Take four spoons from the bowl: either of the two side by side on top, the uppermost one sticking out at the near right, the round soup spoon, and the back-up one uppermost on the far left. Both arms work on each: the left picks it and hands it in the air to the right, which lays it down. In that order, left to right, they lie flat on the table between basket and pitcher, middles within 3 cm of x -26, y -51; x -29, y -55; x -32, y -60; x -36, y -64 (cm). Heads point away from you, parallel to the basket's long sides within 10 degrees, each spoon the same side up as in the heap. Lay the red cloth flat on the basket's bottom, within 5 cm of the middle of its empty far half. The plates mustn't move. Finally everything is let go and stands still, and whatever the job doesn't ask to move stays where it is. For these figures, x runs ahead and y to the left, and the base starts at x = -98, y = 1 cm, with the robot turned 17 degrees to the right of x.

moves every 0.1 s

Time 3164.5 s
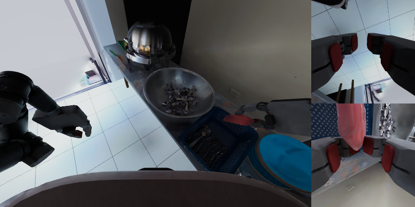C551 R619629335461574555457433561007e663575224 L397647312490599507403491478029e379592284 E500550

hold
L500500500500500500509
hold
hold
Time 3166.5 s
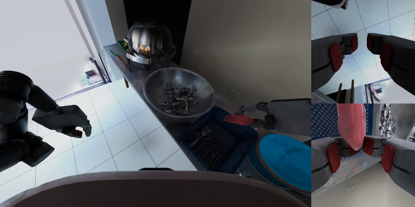C551 R619629335461574555457433561007e663575224 L397647312490599507403492478026e379592284 E500550

hold
L500500500499500500508
hold
hold
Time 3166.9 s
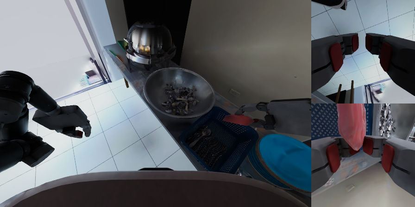C551 R619629335461574555457433561007e663575224 L397647312489599506403491478029e379592284 E500550

L501499500500500500508
hold
hold
L500499500500501500506
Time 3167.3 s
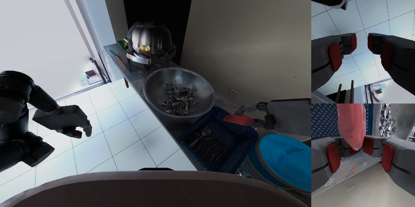C551 R619629335461574555457433561007e663575224 L397647312490599506403491478033e379592284 E500550

L500499500500501500505
hold
L500500500500500500505
L500500500500500500505
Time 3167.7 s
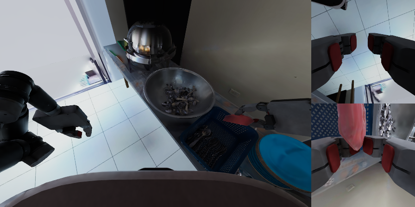C551 R619629335461574555457433561007e663575224 L397647312490599506403491479031e379592284 E500550

hold
hold
L500499500500500500508
hold
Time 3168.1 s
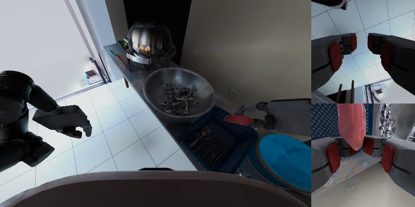C551 R619629335461574555457433561007e663575224 L397647312490599506403491479028e379592284 E500550

hold
L500500500500500500506
L500500500500500500506
hold
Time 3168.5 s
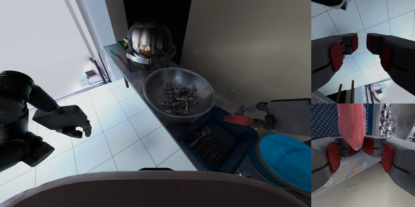C551 R619629335461574555457433561007e663575224 L397647312490599506403491479027e379592284 E500550

hold
L500499500500500500507
hold
hold
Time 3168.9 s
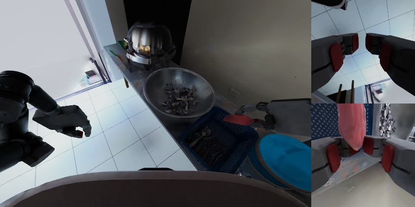C551 R619629335461574555457433561007e663575224 L397647312490599506403491479028e379592284 E500550

L500500500500500500508
hold
hold
L500499501500500500508
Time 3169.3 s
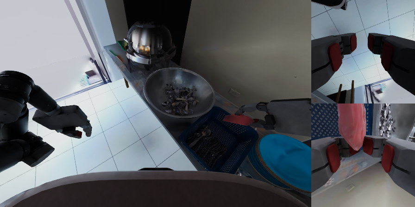C551 R619629335461574555457433561007e663575224 L397647312490599506403491479033e379592284 E500550

hold
hold
L500499500500500500506
L500500500500500500505
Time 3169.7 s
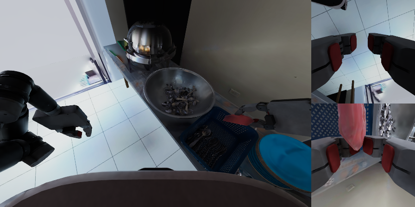C551 R619629335461574555457433561007e663575224 L397647312490599506403491479030e379592284 E500550

hold
hold
L500499500500500500507
hold
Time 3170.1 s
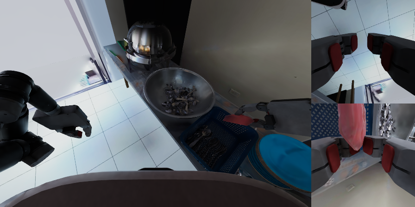C551 R619629335461574555457433561007e663575224 L397647312490599506403491479026e379592284 E500550

R498505501499499499500
R496511502497499498500 L500499500500500500509
R496513501497499498500
R497510501
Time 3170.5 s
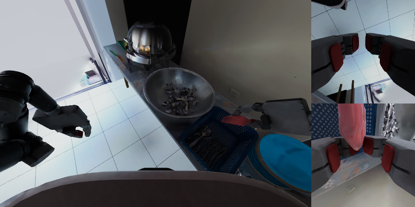C551 R616630332462577552456436562007e662568222 L396644310490599506402491480028e377588282 E500550

R497510501498500498500 L500500500500500500508
R496512502497499497500e504485508
R496513502497499498500
R497510500498499498500 L500499500500500500505
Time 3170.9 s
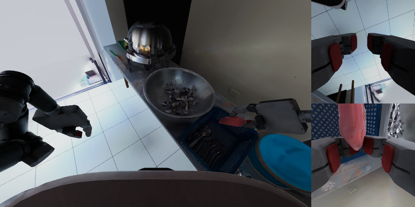C551 R615635332464579549453439564007e664564225 L396644310490599506402491480032e377588282 E500550

R497510501498499498500
R497512501497499498500
R497514501497499498500
R498510501 L500500500500500500509
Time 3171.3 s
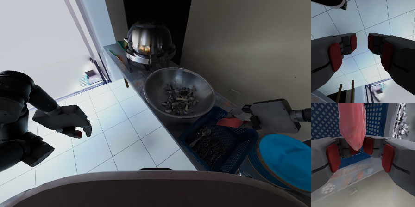C551 R613640333466582546451443565007e664561228 L396644310490599506402491480033e377588282 E500550

R498509500
R499511500499500499500
R499512499 L500499500500500500506
R499509500 L500499500500500500505
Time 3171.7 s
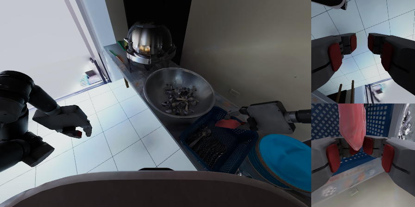C551 R613644333467583545450444566007e664560229 L396644310490599506402491480028e377588282 E500550

R499509500499499500500e500492504
R500508500e500491505 L500500500500500500507
R500509499
R500507499
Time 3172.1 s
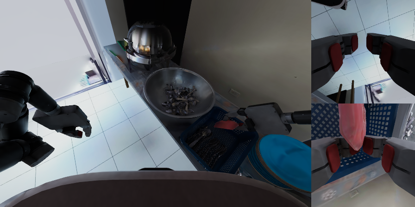C551 R613648333466583544450444566007e665558231 L396644310490599506402491480027e377588282 E500550

R500506500
R500506500499500499500 L500499500500500500506
R500504499
R500503500
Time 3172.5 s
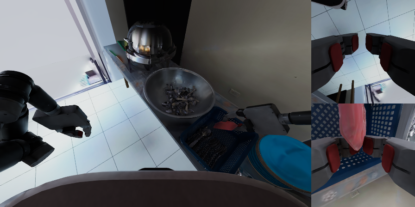C551 R613650333467584544449445566007e665557231 L396644310490599506402491480028e377588282 E500550

R500503500 L500500500500500500508
R500504500
R500503500
R500503500 L500499500500500500506
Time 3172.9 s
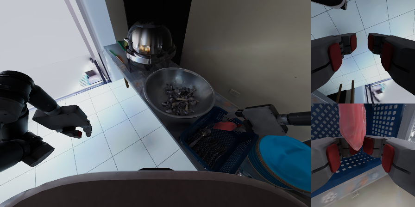C551 R613651333467584544449445566007e665557232 L396644310490599506402491480033e377588282 E500550

R500503500
R500502499
R500502500 L500499500500500500507
R500502500
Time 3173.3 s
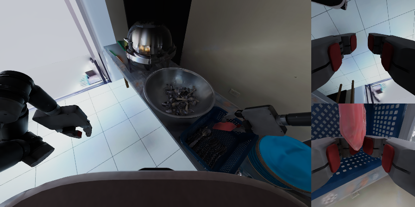C551 R613652333467584544449445566007e665557232 L396644310490599506402491480030e377588282 E500550

R499502500
R499502500499499500500
R500502500 L500500500500500500507
R501501501
